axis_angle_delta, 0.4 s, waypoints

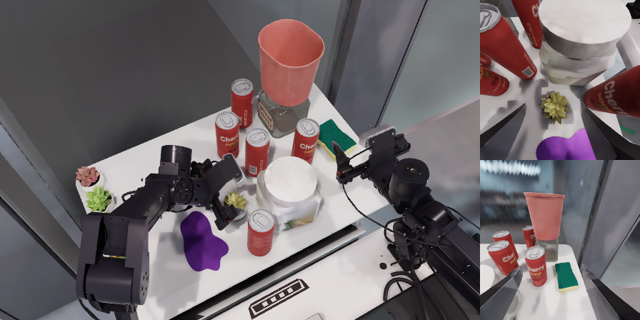R 244 -304 186, 99 -7 -14, -6 -100 6, 87. L 294 -20 88, -3 -70 -71, -100 4 0, 87. Camera -153 191 1035, 47 -25 -85, -47 -88 0

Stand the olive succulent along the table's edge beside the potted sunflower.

left position: -0.1 -0.8 -6.7; rotation: 0.35 0.92 -0.17 0.2; gripper: 8.8
